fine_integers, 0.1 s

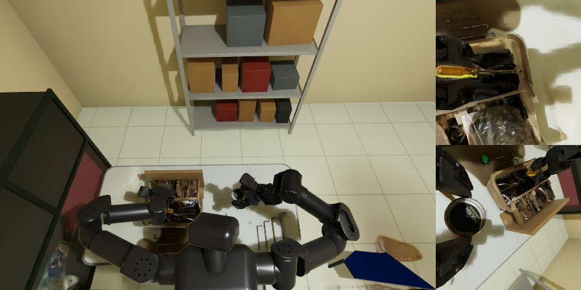R 357 -95 274, 32 56 -77, 87 -50 0, 68. L 334 295 140, 4 20 -98, 98 -20 0, 20. Camera -112 -24 1392, 57 2 -82, 0 -100 -2
35668,-9479,27424,-23081,-13359,-8362,6784,33377,29525,13983,-23273,-18945,-2369,1950

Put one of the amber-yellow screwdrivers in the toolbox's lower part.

35676,-9474,27440,-23073,-13373,-8353,5680,33437,29552,12653,-23029,-19229,-2359,0
